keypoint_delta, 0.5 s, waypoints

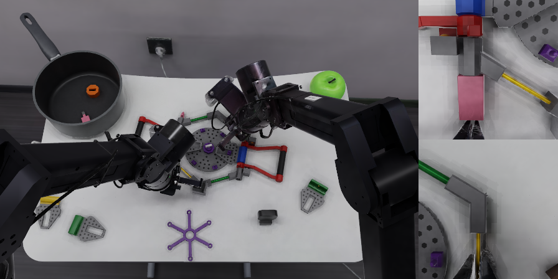R 70 824 418, -29 92 27, 67 0 74, 5. L -84 822 284, 5 97 22, 98 0 -22, 0. Camera 841, 1 91 42, 100 -2 0

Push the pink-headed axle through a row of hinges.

R500501499497500493507500504 L499500501501500499501500499
